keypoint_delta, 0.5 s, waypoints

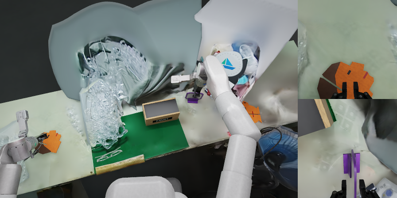R 245 1022 539, -3 100 8, 7 -8 99, 23. L -555 1047 303, -16 87 47, 94 -1 33, 12. Camera 1133, -1 90 44, 100 1 0

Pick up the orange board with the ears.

R528461460491504516507490540 L500500500496500499504500502
